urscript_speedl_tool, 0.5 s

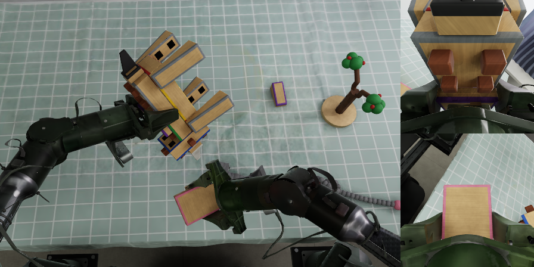R 3 682 135, -66 75 8, -38 -42 82, 63. L -71 597 298, 86 27 43, 50 -54 -67, 63. Camera 856, 0 93 38, 100 0 0

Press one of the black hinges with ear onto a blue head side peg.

speedl(in_tool([0.001, 0.080, -0.074, -0.31, 0.03, -0.61]), a=5) # right
rq_move(199) # right
speedl(in_tool([0.000, 0.001, -0.001, 0.00, 0.00, 0.00]), a=5) # left
rq_move(198) # left
